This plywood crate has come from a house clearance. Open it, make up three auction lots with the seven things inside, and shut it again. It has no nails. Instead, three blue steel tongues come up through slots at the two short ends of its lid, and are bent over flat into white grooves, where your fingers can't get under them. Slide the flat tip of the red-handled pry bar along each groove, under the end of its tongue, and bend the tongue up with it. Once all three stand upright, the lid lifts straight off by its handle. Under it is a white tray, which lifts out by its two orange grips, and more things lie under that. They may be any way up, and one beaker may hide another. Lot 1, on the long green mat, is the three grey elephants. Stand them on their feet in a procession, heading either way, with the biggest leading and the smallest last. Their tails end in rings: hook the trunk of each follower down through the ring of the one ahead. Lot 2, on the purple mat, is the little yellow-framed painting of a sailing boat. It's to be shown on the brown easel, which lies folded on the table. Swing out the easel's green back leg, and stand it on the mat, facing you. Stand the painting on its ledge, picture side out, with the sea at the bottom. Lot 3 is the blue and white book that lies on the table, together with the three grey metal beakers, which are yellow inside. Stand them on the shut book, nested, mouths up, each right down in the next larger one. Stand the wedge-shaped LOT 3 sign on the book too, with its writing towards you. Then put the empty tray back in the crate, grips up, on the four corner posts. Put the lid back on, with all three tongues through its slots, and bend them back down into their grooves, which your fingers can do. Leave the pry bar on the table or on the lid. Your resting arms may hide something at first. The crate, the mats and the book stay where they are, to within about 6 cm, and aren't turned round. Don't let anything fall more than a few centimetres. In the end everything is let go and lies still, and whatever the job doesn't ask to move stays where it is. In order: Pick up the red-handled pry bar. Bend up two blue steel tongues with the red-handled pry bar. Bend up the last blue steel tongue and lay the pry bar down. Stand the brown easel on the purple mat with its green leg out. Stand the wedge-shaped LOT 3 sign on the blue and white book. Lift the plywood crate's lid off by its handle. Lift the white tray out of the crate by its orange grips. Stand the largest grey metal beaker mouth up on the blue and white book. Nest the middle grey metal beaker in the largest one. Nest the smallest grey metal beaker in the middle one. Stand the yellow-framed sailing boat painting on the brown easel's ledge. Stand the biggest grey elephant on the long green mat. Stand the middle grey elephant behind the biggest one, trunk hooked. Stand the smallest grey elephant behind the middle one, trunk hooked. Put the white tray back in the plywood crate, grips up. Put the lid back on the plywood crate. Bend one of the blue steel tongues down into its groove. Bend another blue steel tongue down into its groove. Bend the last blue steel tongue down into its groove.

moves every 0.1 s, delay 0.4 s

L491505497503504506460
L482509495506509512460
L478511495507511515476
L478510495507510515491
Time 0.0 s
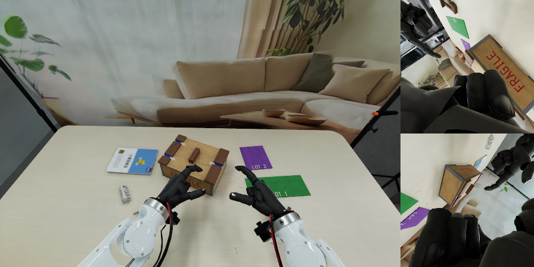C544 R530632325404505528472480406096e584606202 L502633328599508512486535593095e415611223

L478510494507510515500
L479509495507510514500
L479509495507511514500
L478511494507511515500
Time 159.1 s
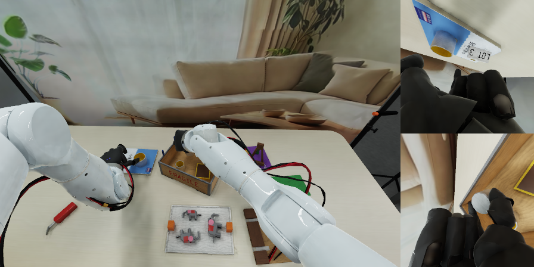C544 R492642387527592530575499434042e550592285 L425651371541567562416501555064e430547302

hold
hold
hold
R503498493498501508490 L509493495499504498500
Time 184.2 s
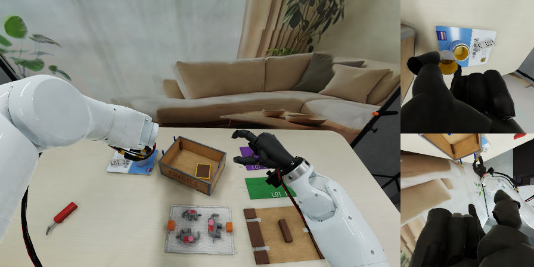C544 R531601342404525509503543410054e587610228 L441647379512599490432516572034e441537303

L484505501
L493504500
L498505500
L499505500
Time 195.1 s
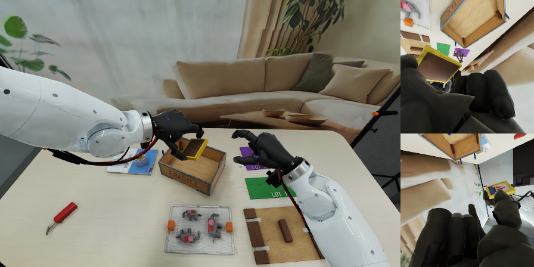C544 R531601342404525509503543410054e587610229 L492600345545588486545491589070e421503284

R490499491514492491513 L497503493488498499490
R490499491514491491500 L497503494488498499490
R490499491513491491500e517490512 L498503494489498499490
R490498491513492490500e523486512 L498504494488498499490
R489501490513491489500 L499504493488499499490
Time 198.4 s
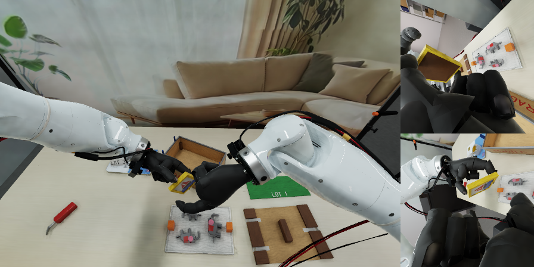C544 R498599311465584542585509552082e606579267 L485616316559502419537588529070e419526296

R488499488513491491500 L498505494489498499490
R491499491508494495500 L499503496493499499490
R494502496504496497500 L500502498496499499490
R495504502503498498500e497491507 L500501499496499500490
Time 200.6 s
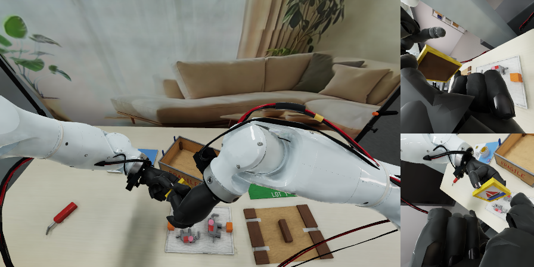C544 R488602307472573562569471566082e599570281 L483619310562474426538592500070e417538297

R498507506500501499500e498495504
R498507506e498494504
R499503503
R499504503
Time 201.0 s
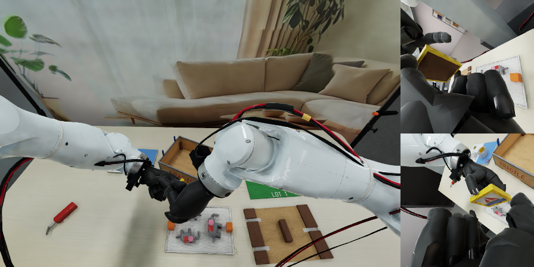C544 R486606310473574562569471566082e596570283 L483619310562474426538592500070e417538297

R498505504
R498506505
R498505504
R499503503
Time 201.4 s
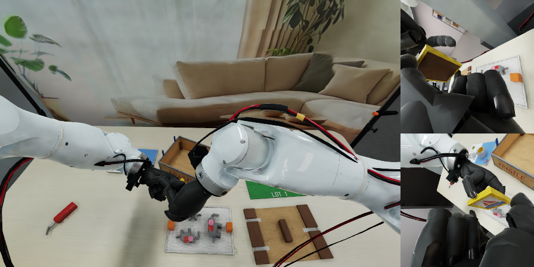C544 R485608312474575562570470565082e596570284 L483619310562474426538592500070e417538297

hold
hold
hold
R500501500500500500462
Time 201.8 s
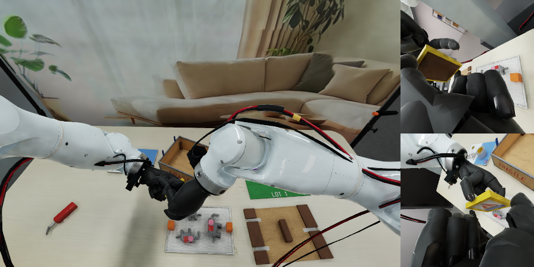C544 R485609314475574562570470565082e595570284 L483619310562474426538592500070e417538297

R500501500500500500462
R500500499500500501486
R500500499500500501488
R500500499500500500488
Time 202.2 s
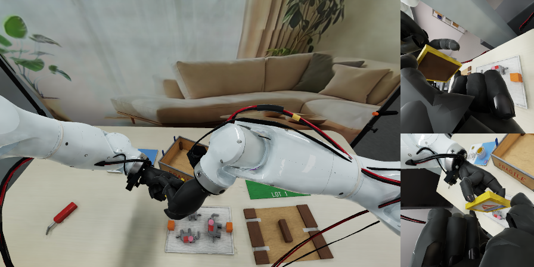C544 R485610314475574562570470565062e595570284 L483619309562474426538592500070e417538297

R500500500500500500488
hold
hold
hold
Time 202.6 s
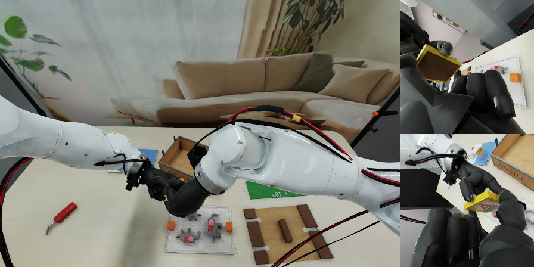C544 R485610314474574562570470565061e595570284 L483619310562474426538593500070e417538297

hold
L500500500501500500519
L500500500501500500519
L500500499500500501510
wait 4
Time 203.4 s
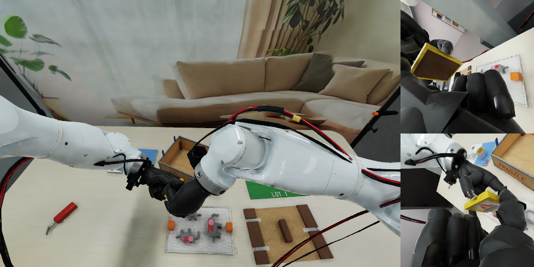C544 R485610314474574562570470565061e595570284 L483619310562475426538592501082e417538297

R500500500 L491504510
L483507520
R511504509499505501490 L482500523
R522509518499509503490 L485492520
R518508514499507502490 L492493513
R518509514499508501490 L498498506
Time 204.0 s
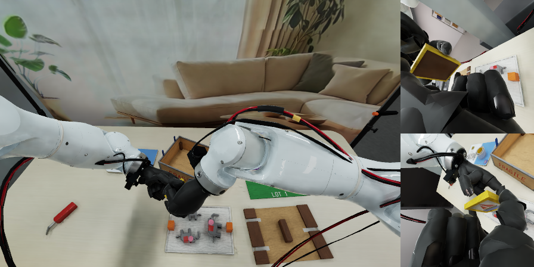C544 R485610314474574562570470565061e596570283 L480621313562475425537593499082e417539298

R522509519499510503490
R528513523499511503490
R518509514499507501490
R518508514499507502490
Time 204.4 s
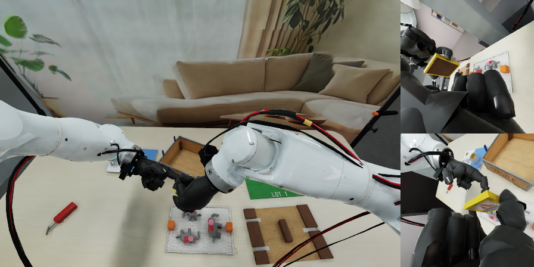C544 R491613319479574564577473558061e600572279 L476619318562475426537593500082e417541297

R523509519499510503490
R530514524499512502490e513497486
R518508514500507502490
R519509514499507501490
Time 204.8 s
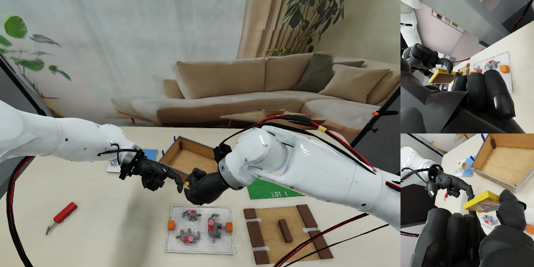C544 R499616326483574565584477549061e605572274 L476619318562475426537593500082e417541297

R523511518499510503490
R529513524499512503490
R519509514499507501490
R519508515499507501490
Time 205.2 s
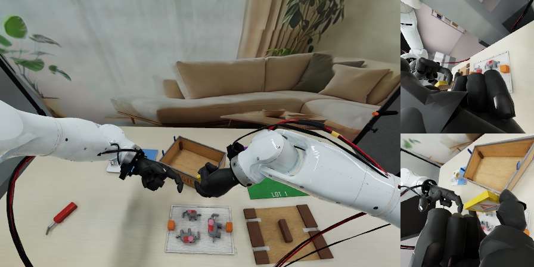C544 R507620332488574566590479539061e608572270 L476619318562475426537593500083e417541297

R523510519499510503490
R530513524499512503490
R519509514500507502490
R519508514500507501490
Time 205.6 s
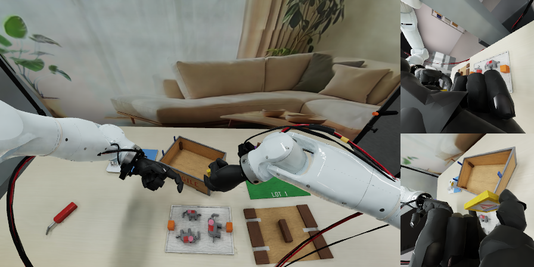C544 R516624340494575566595484527061e610573266 L476619318562475426537593500083e417541297

R523510519499510502490
R530513524499512503490
R519509514499507502490
R519509514499507501490
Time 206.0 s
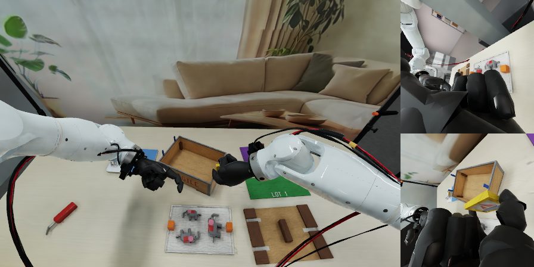C544 R524627347500575566598487515061e611574264 L476619318562475426537593500083e417541297

R523509519499510503490
R528512523499512503490
R517508514500507502490
R517508514500507502490
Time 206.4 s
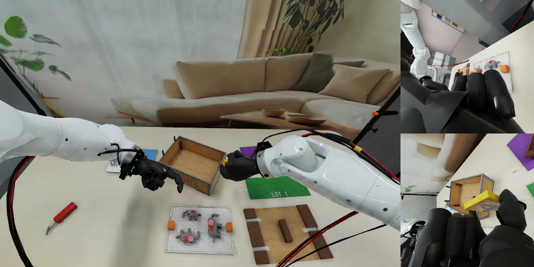C544 R532631353505576565599490504061e612575263 L476619318562475426537593500083e417541297

R522510519499509503490
R526512521499510503490
R517508514500507502490
R513507511500506501490
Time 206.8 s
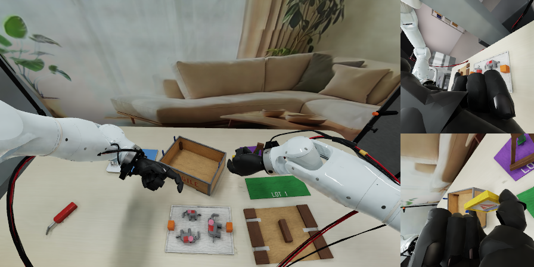C544 R542635361511576564599494490061e611576262 L476619318562475426537593500083e417541297

R512506511499506502490
R513505511499505502490
R511504509500504501490
R508504507500504501490
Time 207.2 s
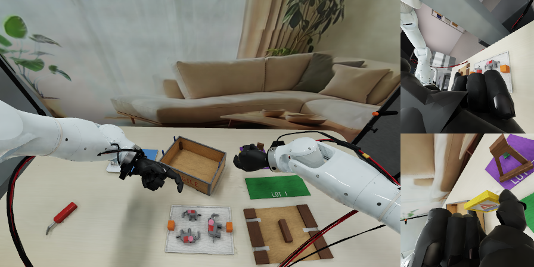C544 R550639367516577562598497479061e610578263 L476619318562475426537593500083e417541297

R506503506500503501490
R505502505500502501490
R505502505500502501490
R505502505500502501490
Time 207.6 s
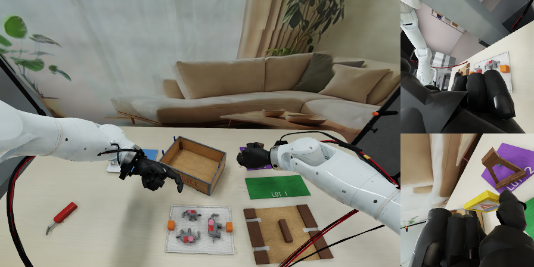C544 R554641371518578560596498472061e609579264 L476619318562475426537593500083e417541297

R505502505499503501490
R503501503
hold
hold
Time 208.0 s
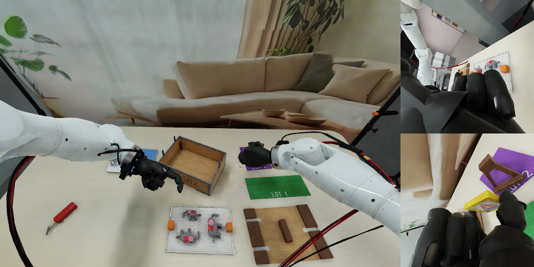C544 R556642373520578560595499470061e608580264 L476619318562475426537593500083e417541297

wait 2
R506502505
R511505511
R514505513
R514505513
R514505513500500499490
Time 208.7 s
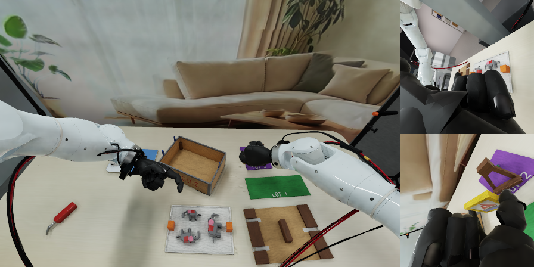C544 R558642374520579558595500468061e607580265 L476619318562475426537593500083e417541297

R514506512
R508503508
R507503506
R506503507
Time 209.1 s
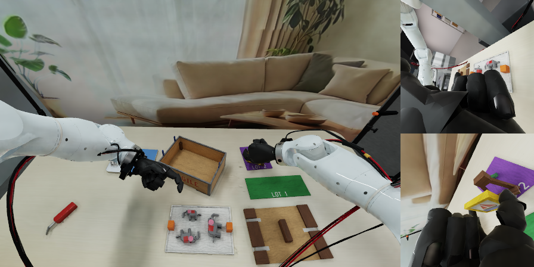C544 R564645379520579558595499468061e605580268 L476619318562475426537593500083e417541297

R508504507500500499490
R506503505
R502504502
R500506500
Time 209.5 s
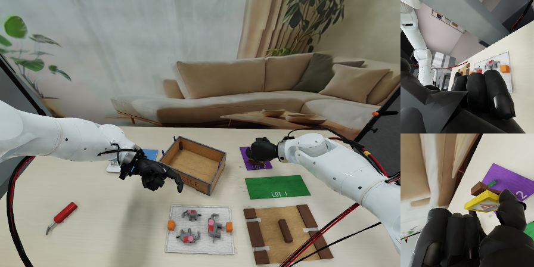C544 R567646382521579558595499468061e603580271 L476619318562475426537593500083e417541297

R499505499
R500506498
R499507497
R499506497
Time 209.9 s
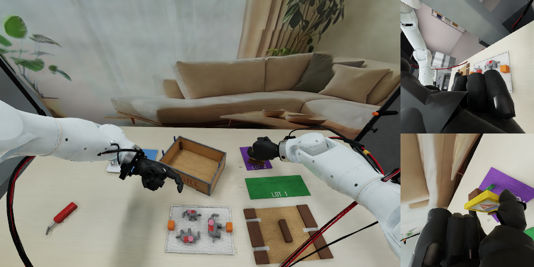C544 R568647384521578559594499467061e601581272 L476619318562475426537593500083e417541297

R500503498
R500501500
hold
hold
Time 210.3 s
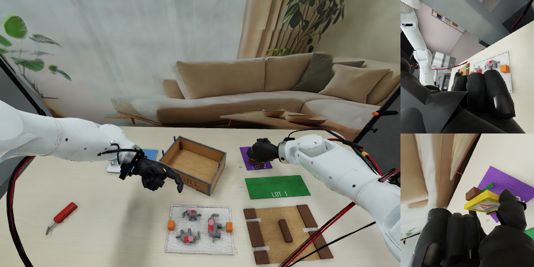C544 R568649383521578558595499467061e601581272 L476619318562475426537593500083e417541297

hold
hold
R500500499500500500522 L500500500500500500472
R500500500500500500522 L500500500500500500472
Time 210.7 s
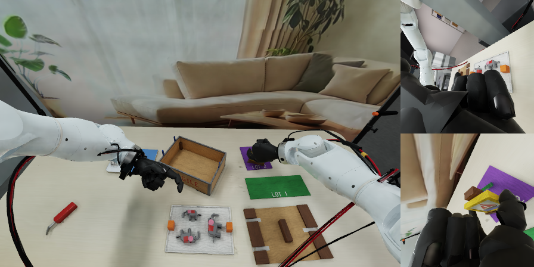C544 R568650383521578558595499467061e601581272 L476619318562475426537593500083e417541297

R500500500500500500512 L500500500500500500492
hold
hold
hold
hold
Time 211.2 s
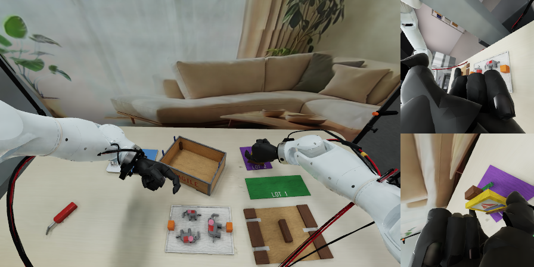C544 R568650383521578558595499468076e601581272 L476619318562475426537593500055e417541297

R497489491 L502502498505503498500
R493477483499501500500 L505505497510507497500
R493476483 L506504497509507497500
R485476489495506501500 L507505497511508497500
R480476493490512502500 L507507497514510496500
R473474498490512503500 L509507496514511495500
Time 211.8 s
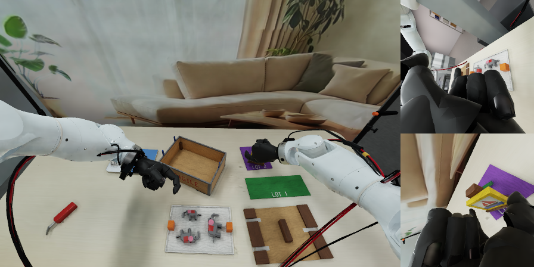C544 R567645380522579557594498466076e603580270 L477620317558479421539592505055e417541298

R474477501490513503500 L509507495514511496500
R473478502490513503500 L509507496515510496500
R474478503490513503500 L509506495515510495500e500498500
R474478503490513503500 L508507494514511496500e496501499
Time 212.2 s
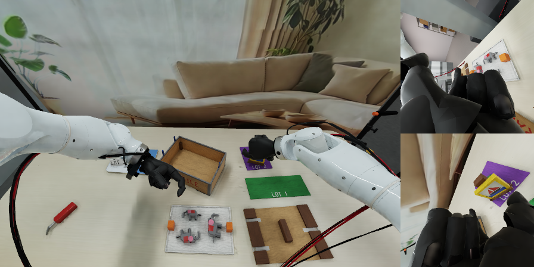C544 R561637376528586543588495453077e606579268 L480622316546492411546587516055e420541299

R474478503489514503500 L511505495514511495500
R474478503489514503500e476498523 L512505495514511494500
R475478503490514503500e478490524 L510505494514511495500e493502498
R480479503490514501500 L510505494514510495500e487505496
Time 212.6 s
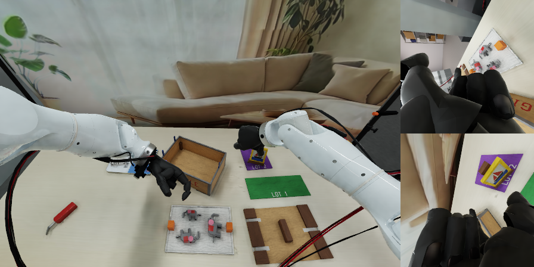C544 R553631377532592525579489439077e600581273 L482626315533508406553581526055e423540299

R477480503489513503500 L513504495514510493500
R476480503489514503500 L512505494514511494500
R477479503489514502500e476476524 L510505494514510495500
R476479503489514503500e477472523 L510505494514510495500
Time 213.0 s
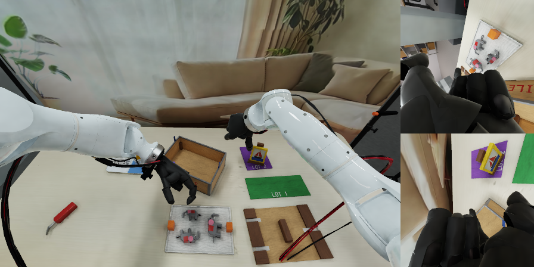C544 R542622377531595499563479425077e588581283 L486629313517530406564569534055e421540299

R482479504489514501500 L511505493514511495500e489508496
R479481502489514502500 L511506493514511495500e489509496
R477481502489514502500 L512505493514510494500
R486488502493508501500 L511505493514511494500
